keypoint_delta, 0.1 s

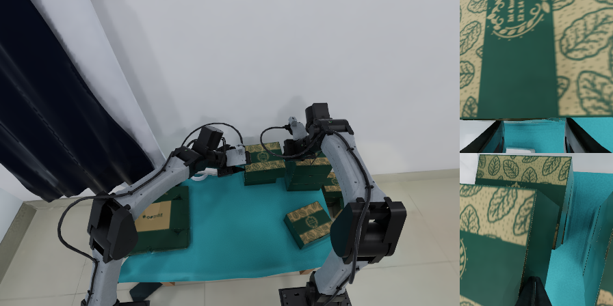R 177 616 469, -37 86 35, 92 30 25, 0. L 22 652 466, 70 63 32, 9 37 -92, 44. Camera 833, -2 78 62, 100 3 0

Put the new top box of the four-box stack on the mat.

R495499453494497499494498500 L497487451503495508503495498
